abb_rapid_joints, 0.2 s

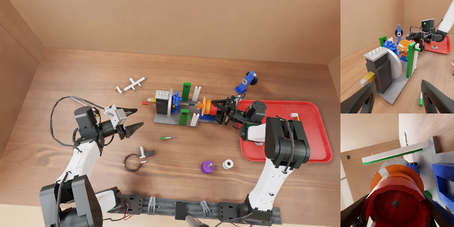R joints -4 128 51 63 -75 90, 420 -116 87, 32 94 -6, -25 2 -97, 63. L joints 20 79 32 7 76 39, 308 191 181, 51 -85 -14, -86 -51 1, 59. Camera 36 57 868, 40 1 -92, 7 -100 2
T_ROB_R: MoveAbsJ [-3.6,127.9,50.7,62.6,-74.7,90.1], vmax, fine, tool0;
T_ROB_R: g_MoveTo 63.2;
T_ROB_L: MoveAbsJ [19.6,79.3,32.1,6.9,76.3,39.3], vmax, fine, tool0;
T_ROB_L: g_MoveTo 59.5;

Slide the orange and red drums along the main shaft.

T_ROB_R: MoveAbsJ [-4.0,127.0,50.7,62.6,-75.7,90.2], vmax, fine, tool0;
T_ROB_R: g_MoveTo 47.9;
T_ROB_L: g_MoveTo 60.3;
